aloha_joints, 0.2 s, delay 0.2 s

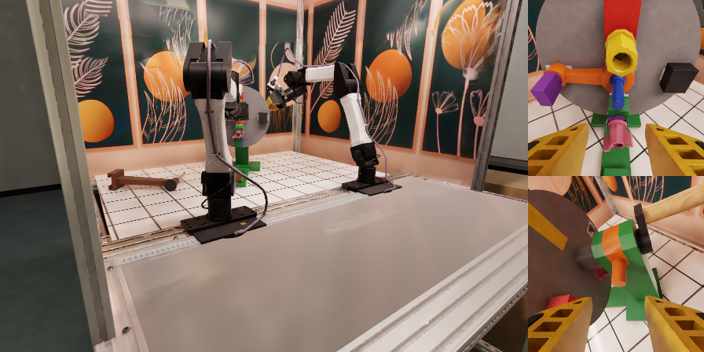R joints 1 113 113 -53 -59 -23, 467 -164 289, 31 85 -42, 77 -48 -41, 44. L joints -35 69 45 9 -1 -2, 331 72 262, 79 -55 -26, -56 -83 2, 47. Camera -667 608 328, 80 -54 -26, -55 -83 0
[-0.619, 1.197, 0.783, 0.152, -0.013, -0.030, 0.51, 0.021, 1.981, 1.968, -0.925, -1.029, -0.394, 0.48]

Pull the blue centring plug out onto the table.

[-0.619, 1.197, 0.783, 0.152, -0.013, -0.030, 0.52, 0.042, 2.018, 1.985, -0.938, -1.030, -0.305, 0.47]
